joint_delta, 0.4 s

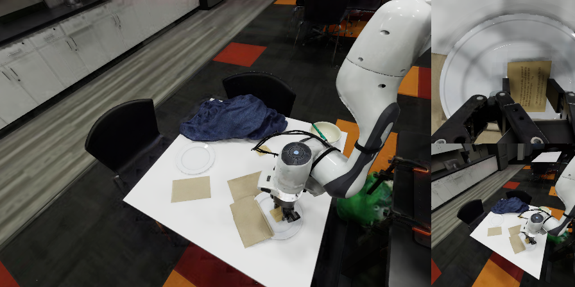R joints -7 51 17 -120 -54 164 2, 486 157 23, 0 0 -100, -80 60 0, 46. Camera 457 509 791, 40 -53 -75, -87 -48 -12

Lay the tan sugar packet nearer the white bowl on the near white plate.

R503508496505496503506467
